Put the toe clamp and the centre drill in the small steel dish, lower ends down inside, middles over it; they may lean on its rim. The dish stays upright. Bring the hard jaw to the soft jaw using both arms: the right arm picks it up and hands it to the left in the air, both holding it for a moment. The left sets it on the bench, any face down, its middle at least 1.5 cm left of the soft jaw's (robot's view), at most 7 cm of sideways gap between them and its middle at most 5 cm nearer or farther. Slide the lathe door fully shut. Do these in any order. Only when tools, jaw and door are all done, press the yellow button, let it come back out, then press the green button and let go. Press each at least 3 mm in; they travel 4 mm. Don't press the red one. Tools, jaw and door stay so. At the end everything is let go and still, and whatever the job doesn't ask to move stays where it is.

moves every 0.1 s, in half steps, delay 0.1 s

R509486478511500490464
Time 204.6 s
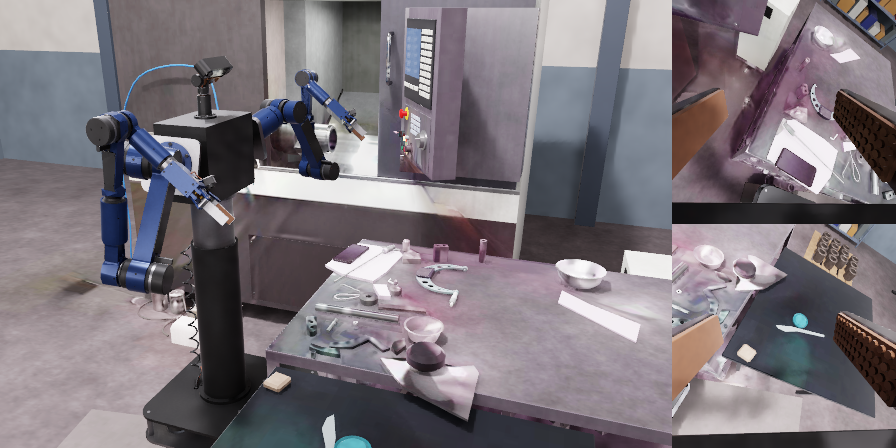C520 R439616567573564477500467406077 L527616810572563472499460408075

R522468456523502477464
R539466437539500467474
R551468424549496461494
R569488428556492462500
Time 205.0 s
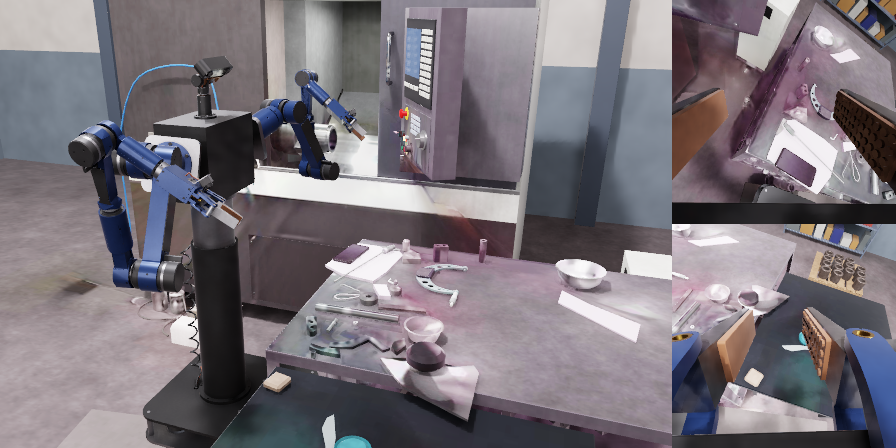C520 R444612555583554489495488401037 L527616810572563472499460408075

R601482439558488455500
R612492450553488464500
R617500459547488472500
R623496463541490479500
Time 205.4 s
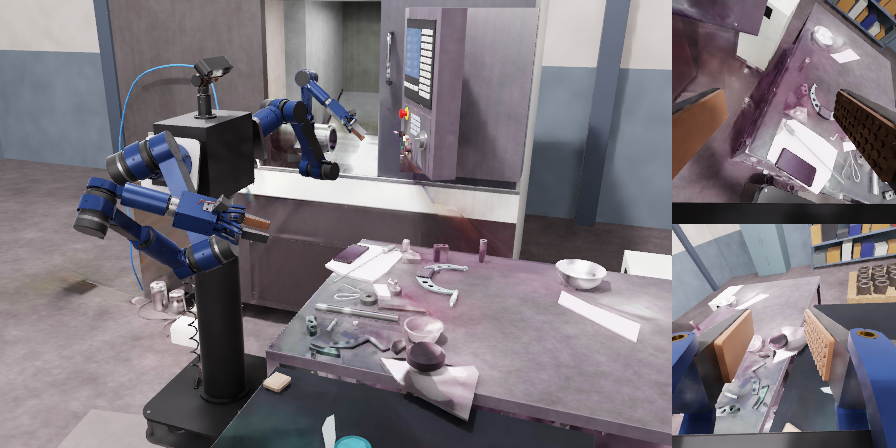C520 R465611542595529514505530405039 L527616810572563472499460408075

R622498466535492485500
R622498468532496488500
R623500470530500493500
R623502474526502497500
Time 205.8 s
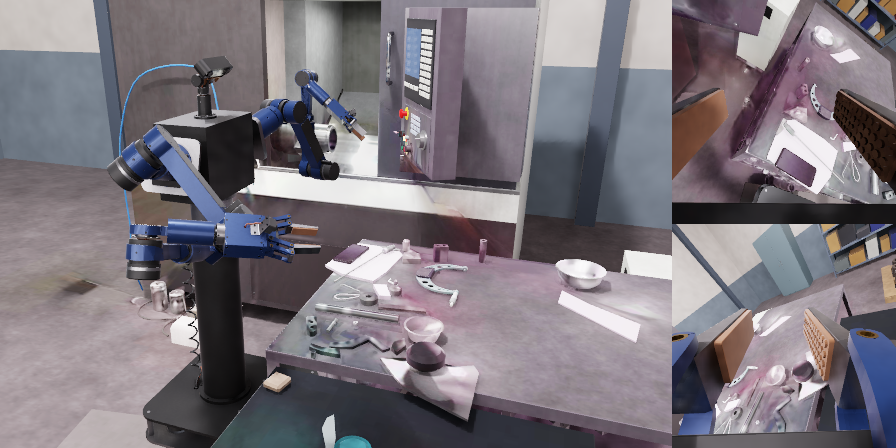C520 R492613533596515524512553416039 L527616810572563472499460408075

R624504478525504497500
R625502480523506498500
R623500482522508501500
R624498484522510501500
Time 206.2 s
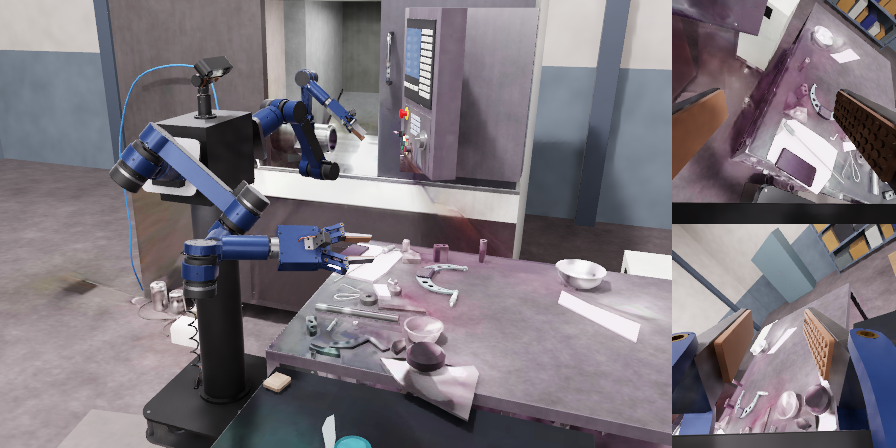C520 R519615528597510522509568427039 L527616810572563472499460408075

R624496484520512501500
R625494486520514501500
R626490488519516499500
R626488490519520499500
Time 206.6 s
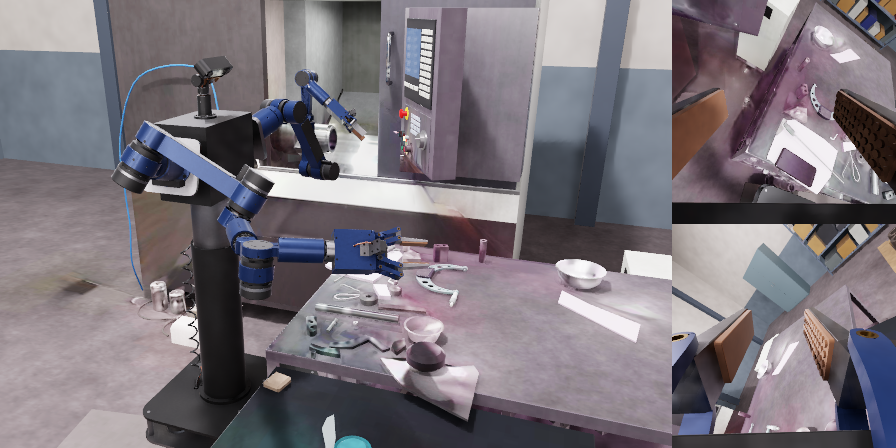C520 R547617524599509513501579438039 L527616810572563472499460408075

R627488492519522499500
R621490500518524498500
R614492498520526497500
R603500503520528497500
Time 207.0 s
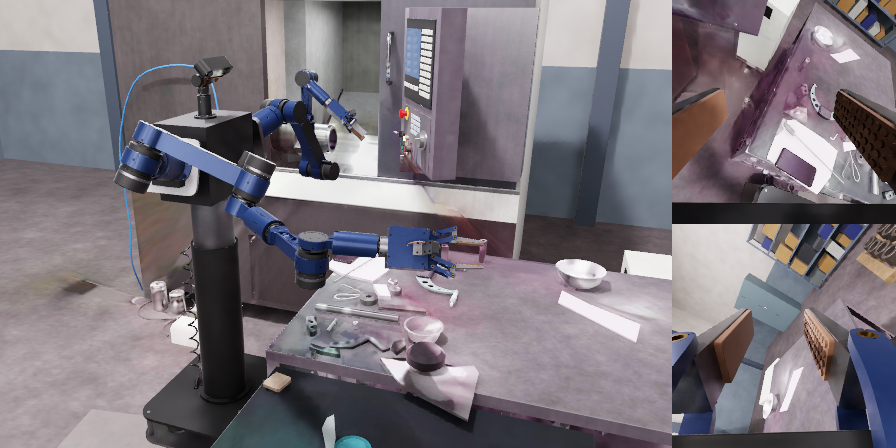C520 R574616521600509495490587451039 L527616810572563472499460408075

R590506507518528498500
R576516517519528499500
R563520522520528501500
R549526529518530504500
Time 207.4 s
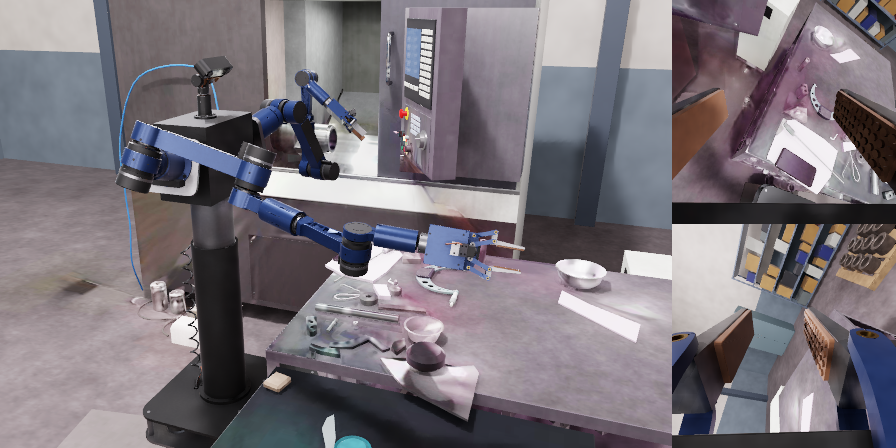C520 R592620523596511474481592467039 L527616810572563472499460408075

R538530535518530504500
R520530537519530506500
R508532544519528506500
R492540554524530508500
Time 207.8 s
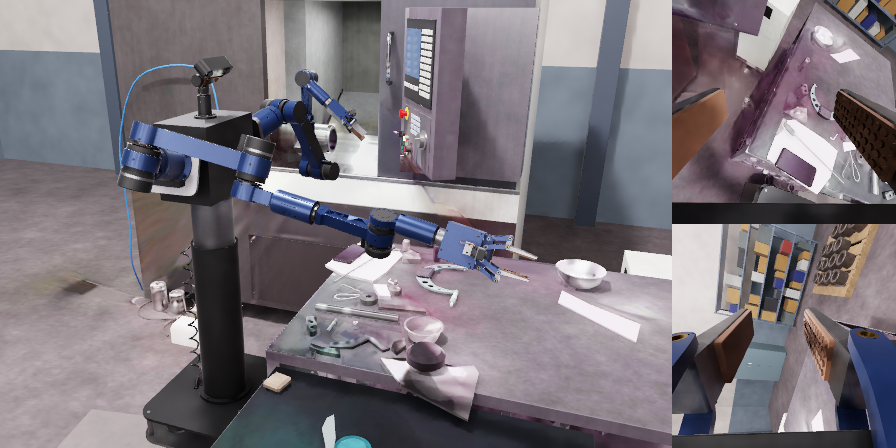C520 R599628530587520455471595486039 L527616810572563472499460408075

R480546563526530512500
R462556576530530512500
R447566581533534514500
R439568584531528514500
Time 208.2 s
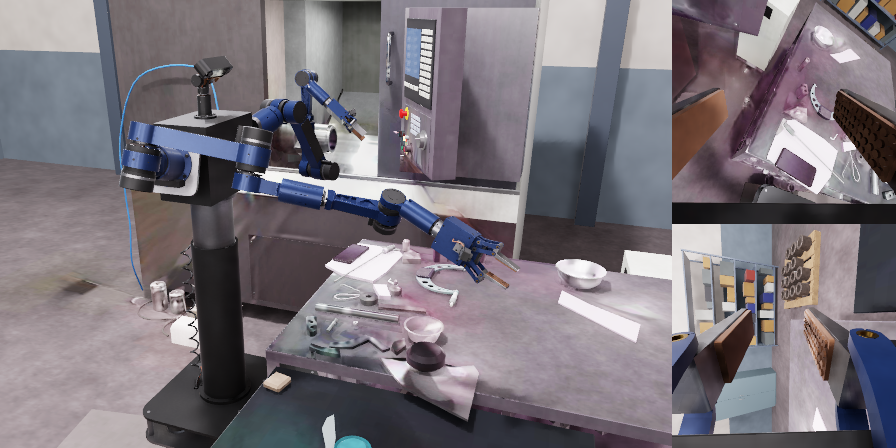C520 R592641546571539441462591515039 L527616810572563472499460408075

R435568585531526514500
R439560584524520514500
R449556600522512513500
R444548597523508515500
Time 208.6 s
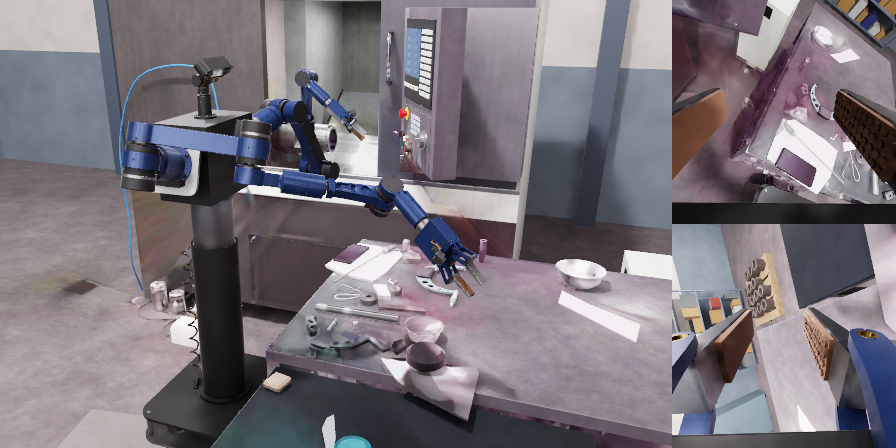C520 R579655563554558440458581540039 L527616810572563472499460408075

R438542597521504518500
R435530577521498516500
R432516553520494514500
R424514536518486515500
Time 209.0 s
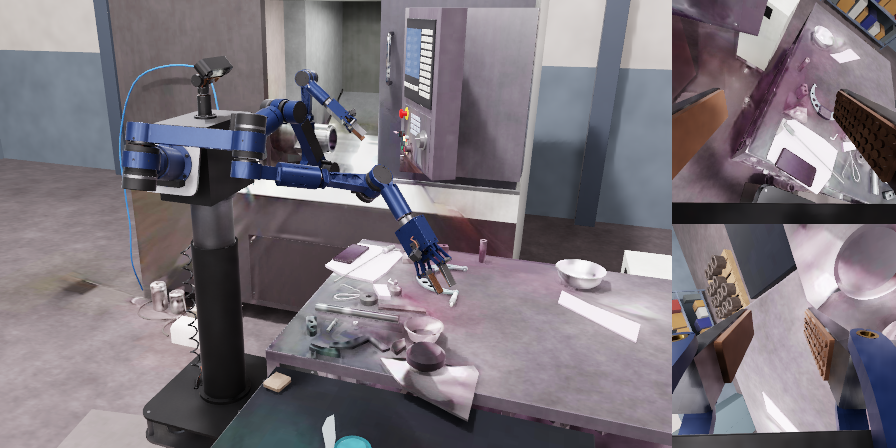C520 R565665584546574451448567552039 L527616810572563472499460408075

R420518532518480515500
R407530530521480518500
R396540536522478520500
R397548538522478520500
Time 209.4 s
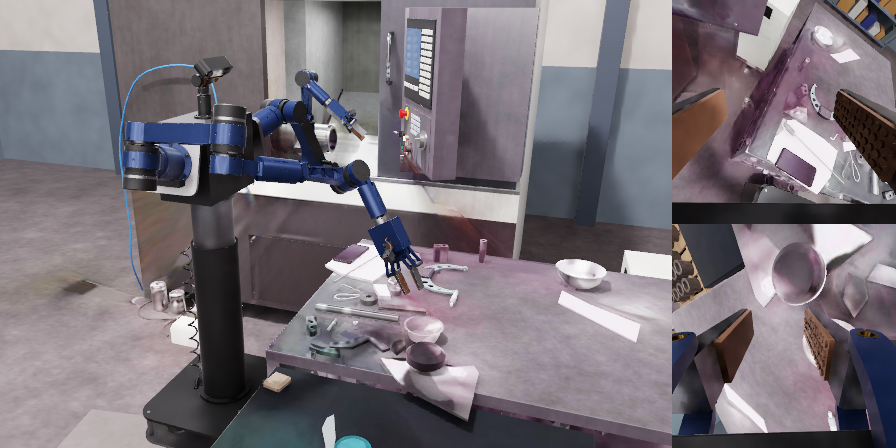C520 R545671594541586470431551552039 L527616810572563472499460408075

R397554540523480521500
R399556544521482522500
R400556547521484522500
R400554554523484523500
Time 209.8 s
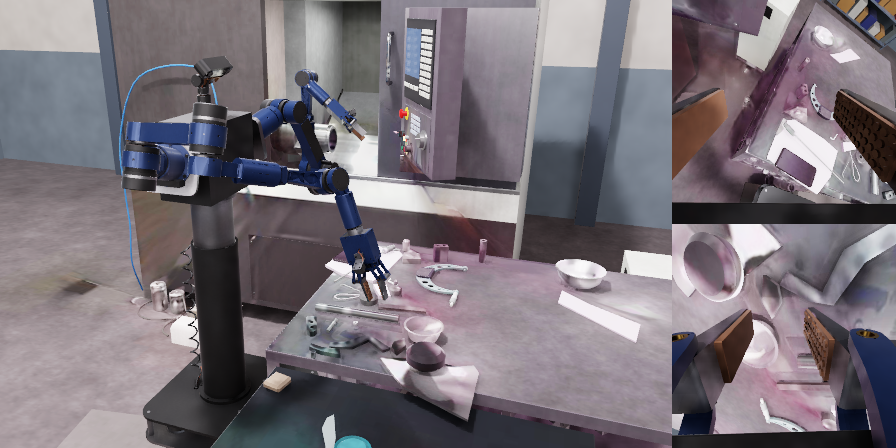C520 R523683605529595492416530546039 L527616810572563472499460408075

R401550555523484523500
R410540552520486520500
R418534549519488517500
R437524538516492513500
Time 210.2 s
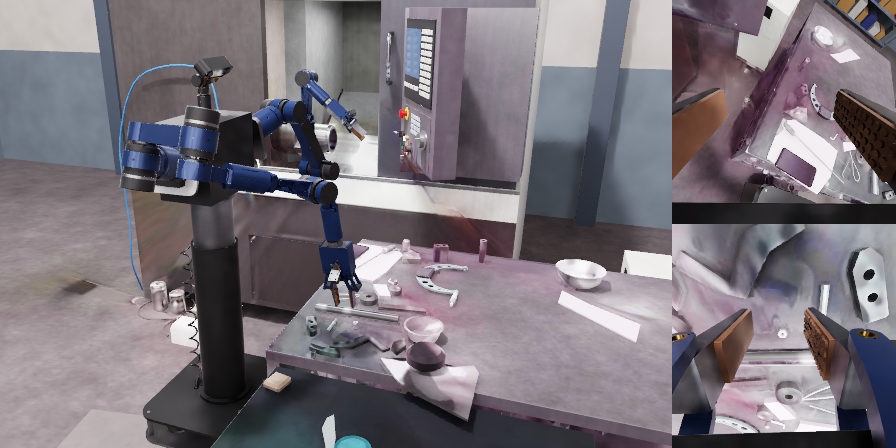C520 R502694618513598511408508538039 L527616810572563472499460408075

R452516526512494510500
R475506513506498504500
R494500500
hold
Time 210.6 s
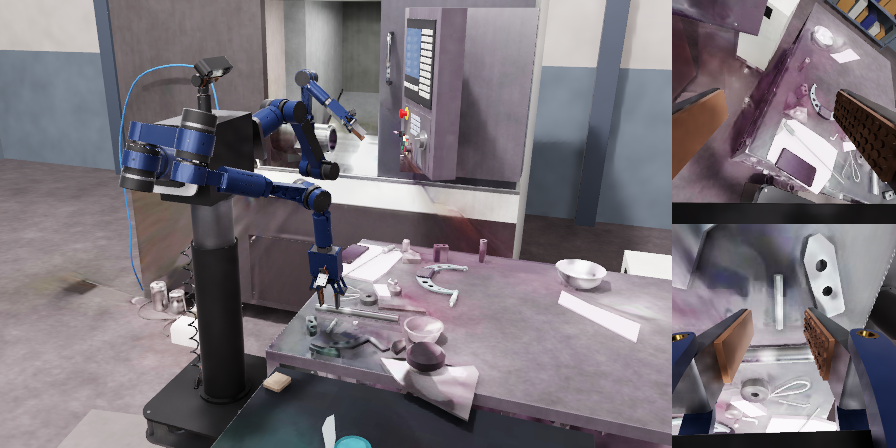C520 R493697623507598519406500534039 L527616810572563472499460408075

hold
hold
R504528505500500500489
R506560511500500500489
R503568514501500502493
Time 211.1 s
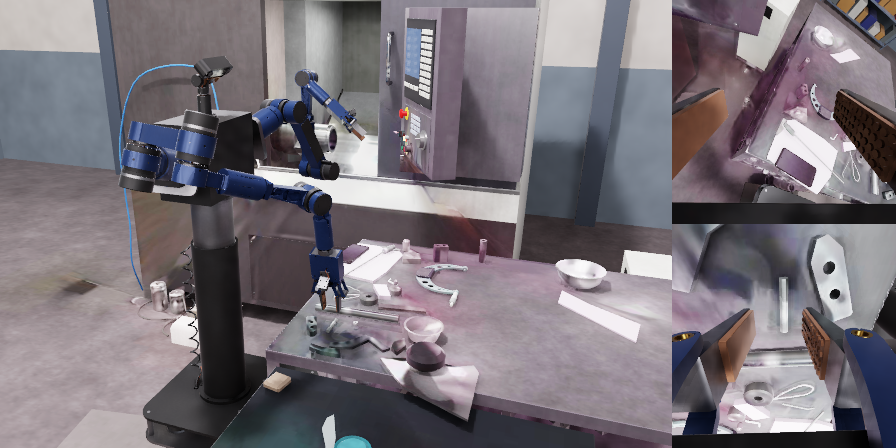C520 R495701623508598519406501535032 L527616810572563472499460408075

R502566516
R500550511
R498534507
R501516504
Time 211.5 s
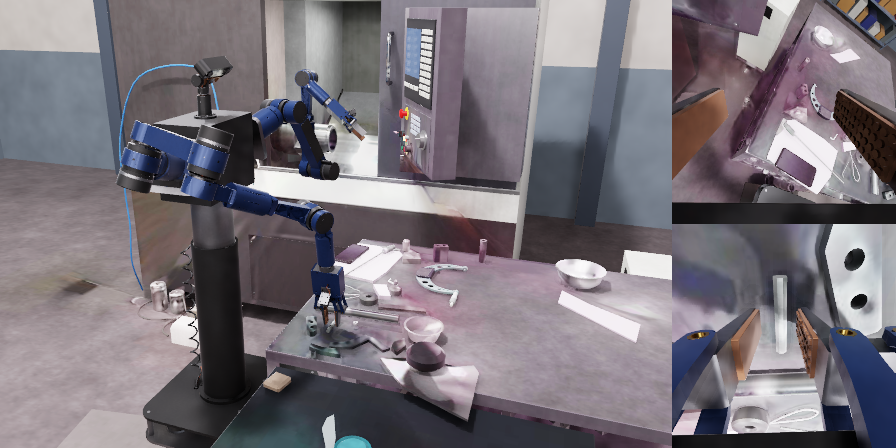C520 R495713625507598520406500535027 L527616810572563472499460408075

R499504503
hold
hold
hold
R500500500500500500472
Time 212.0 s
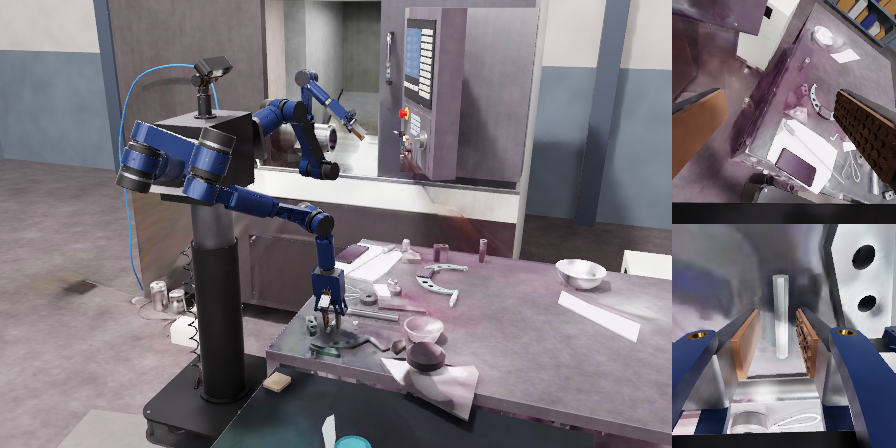C520 R495714626507598519406500535027 L527616810572563472499460408075

R496500501500500500472
R496500501500500500485
R500500500500500500492
R500500500500500500491
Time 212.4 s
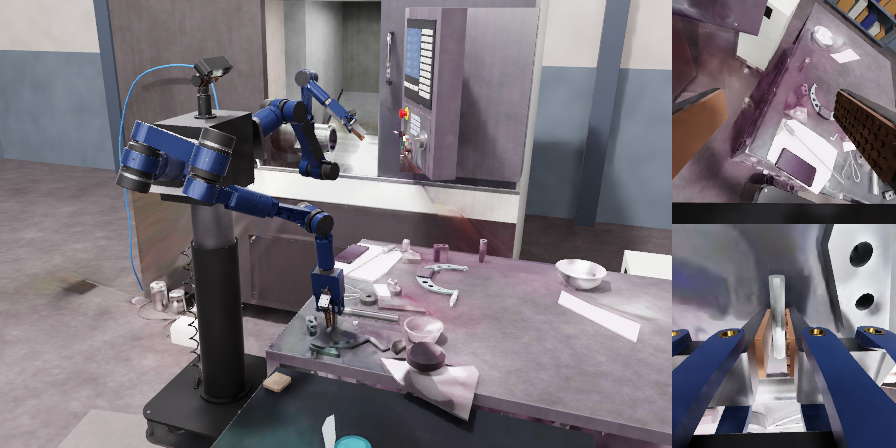C520 R495714626507598520406500535010 L527616810572563472499460408075

R500500500500500500492
R500472500
R500444500
R531424497501512497491
R560414491502524495491
R596450482505538492492
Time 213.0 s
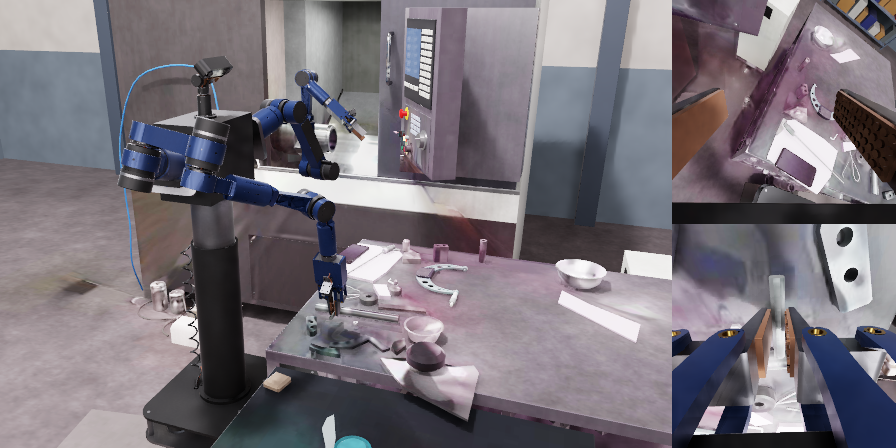C520 R499702627509598520409500540010 L527616810572563472499460408075

R620488479509550490492
R622502479507552491492
R621504481507552491492
R623504480509552490492
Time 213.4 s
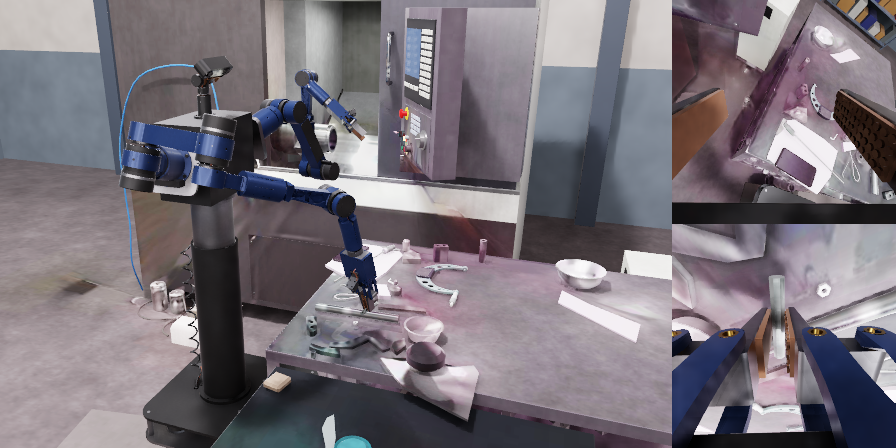C520 R524698621523595519431503572009 L527616810572563472499460408075

R623504480507552491492
R609504483506546493492
R598504489506540493492
R566502495504528494492
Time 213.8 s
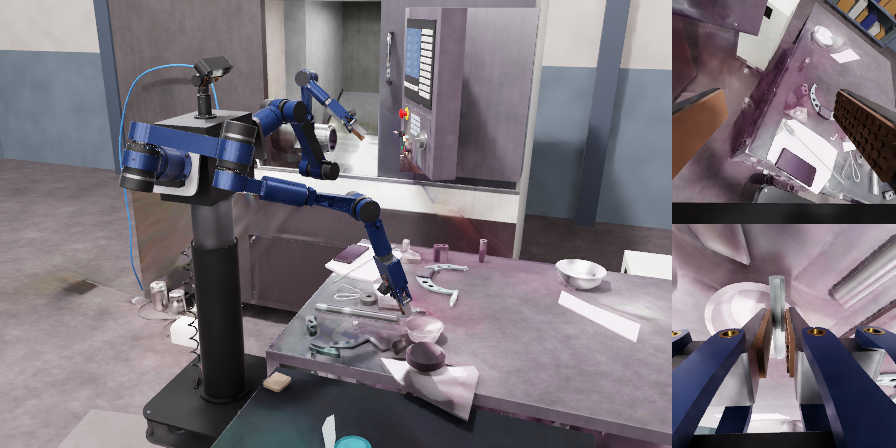C520 R550699615536593512464502593009 L527616810572563472499460408075

R539502501503514497492
R519502499502506499492
hold
hold
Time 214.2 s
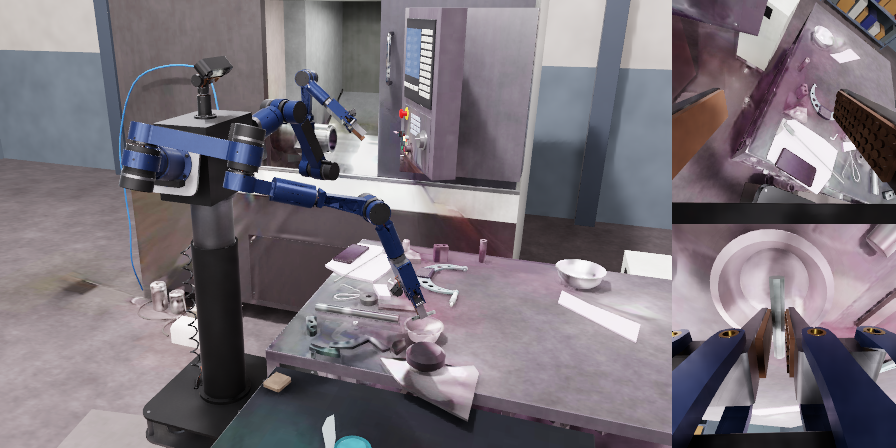C520 R558699614539592510474500597009 L527616810572563472499460408075

hold
hold
R500516500
R501534502
R499544503
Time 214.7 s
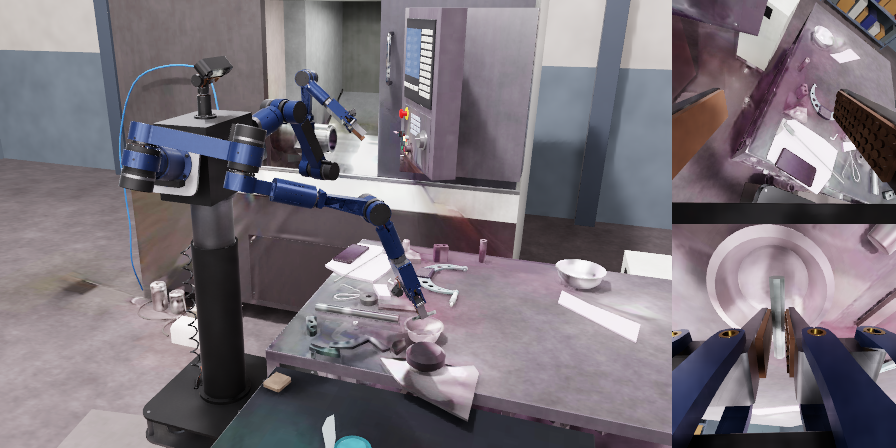C520 R558701614539591510474501597009 L527616810572563472499460408075

R499546503
R498536501
R499524503
R500512500
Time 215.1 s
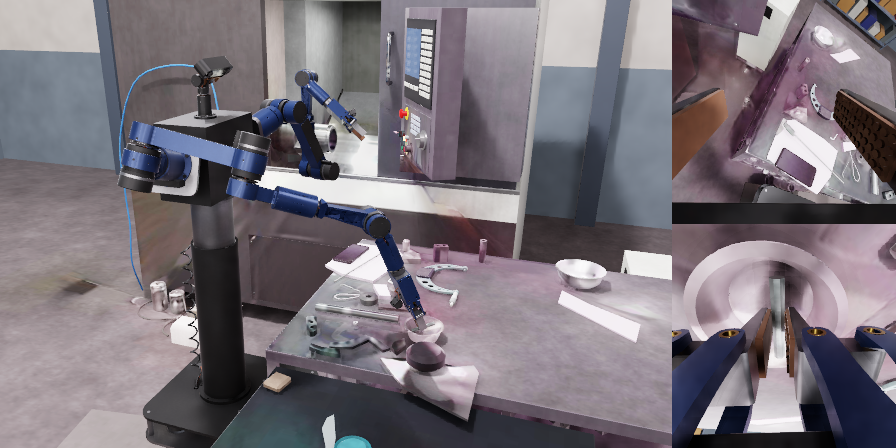C520 R558709614539592510474501597009 L527616810572563472499460408075

R498504501
hold
hold
hold
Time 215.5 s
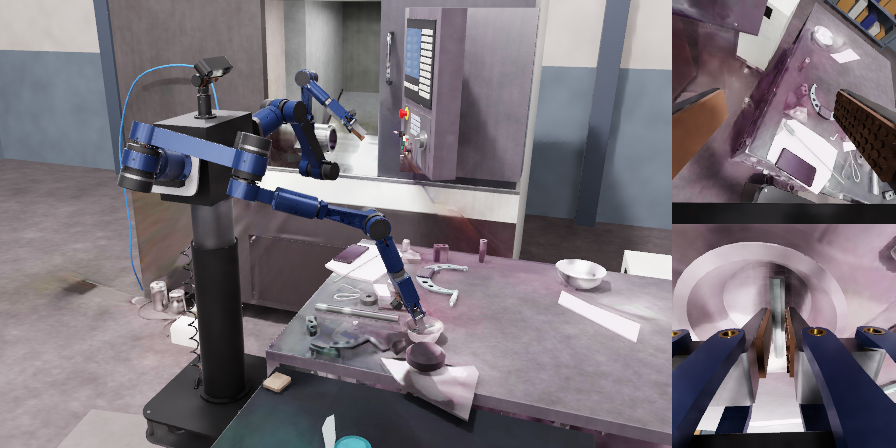C520 R558710615539592510474500596009 L527616810572563472499460408075

hold
R500500500500500500520
R500498500500500500520
R500498500500500500516
hold
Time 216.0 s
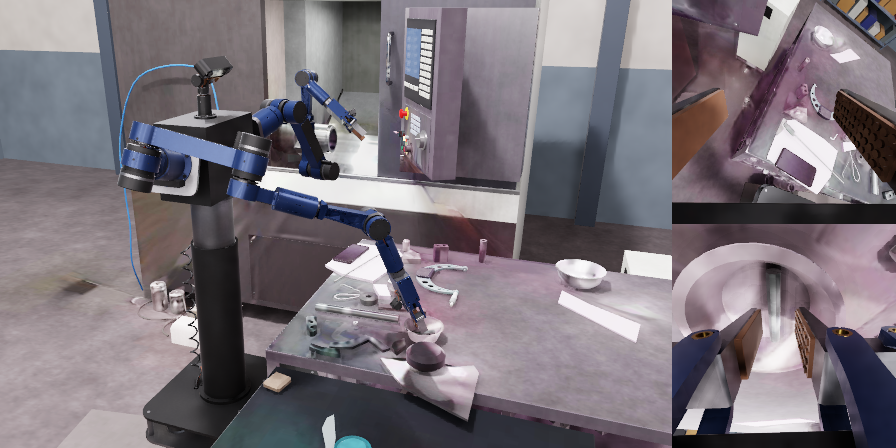C520 R558710615539592511474500596026 L527616810572563472499460408075

R495482498
R489466498
R474446482499492503500
R460432466498484505500
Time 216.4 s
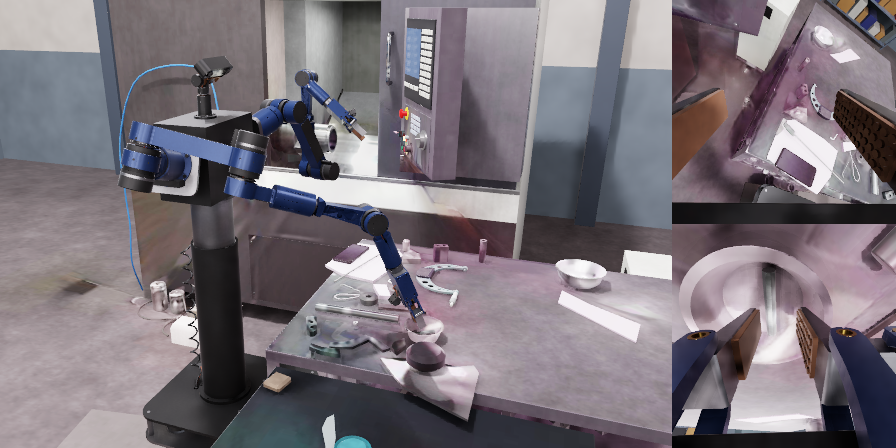C520 R555706616538592511472500596027 L527616810572563472499460408075

R456456450496476506500
R455484440495470510500
R457494441493472511500
R462496450495472508500
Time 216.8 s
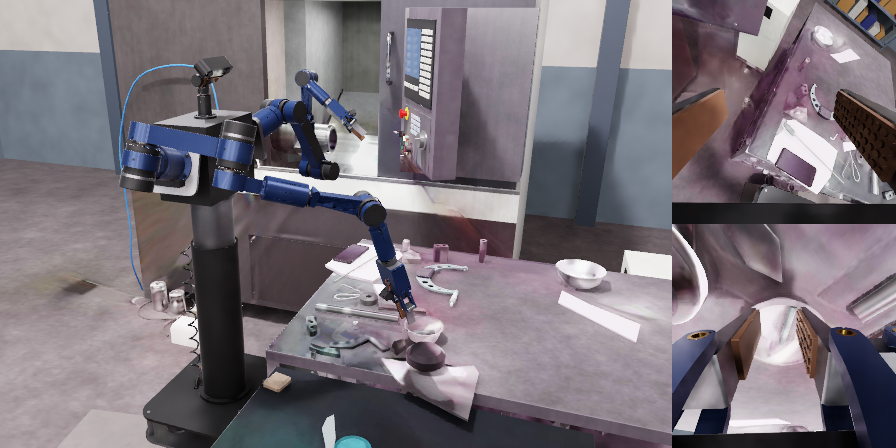C520 R546698605529594515453501588027 L527616810572563472499460408075

R472498464496480508500
R482496475498488505500
R491498488499494503500
hold
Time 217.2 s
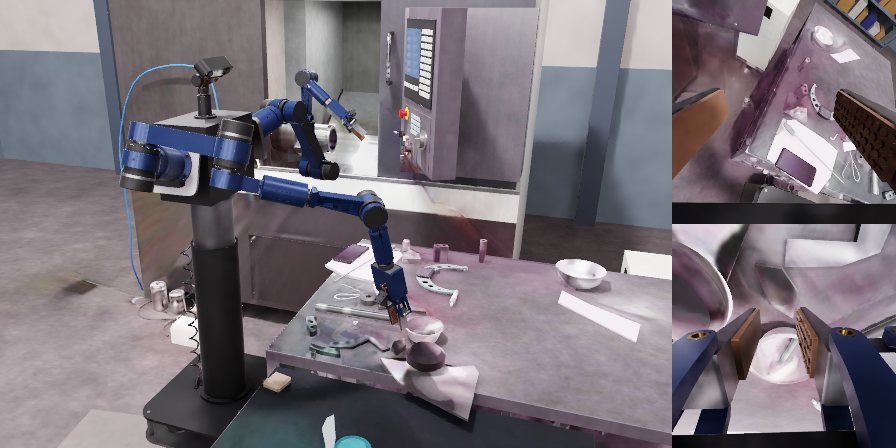C520 R540698597523596516441501581027 L527616810572563472499460408075

hold
hold
hold
R499522503498508505536
R499542503493516511536
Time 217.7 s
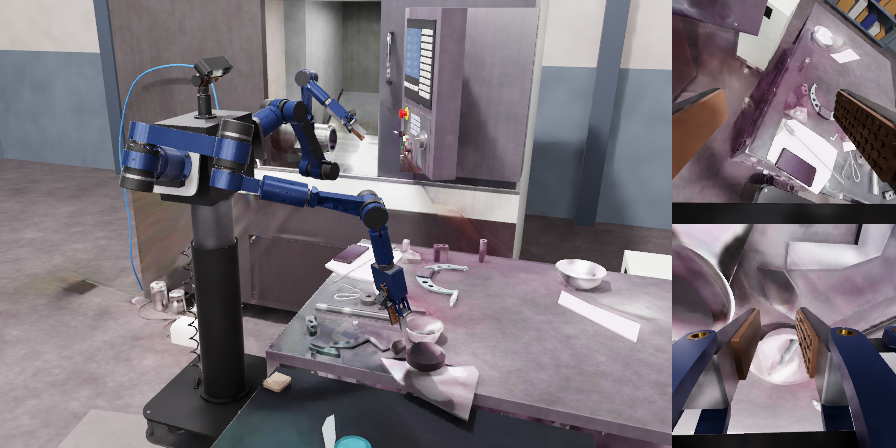C520 R540698597522596515443501582033 L527616810572563472499460408075

R503556508495510508524
R509566512497504503506
R506552511
R502532510
